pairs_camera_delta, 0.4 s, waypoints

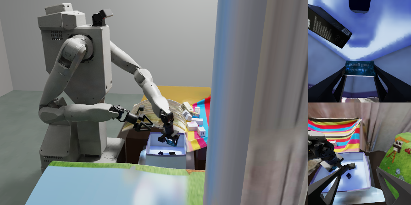R -25 143 1660, 92 40 2, -13 34 -93, 89. L 120 272 1875, 18 86 48, -75 -20 63, 62. Camera 866, 0 -94 -34

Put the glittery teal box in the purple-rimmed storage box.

R: position x=+0 y=+0 z=+0 | L: position x=-4 y=+45 z=+22 rotation rx=-0.2 ry=-0.8 rz=-0.8 grip=-4
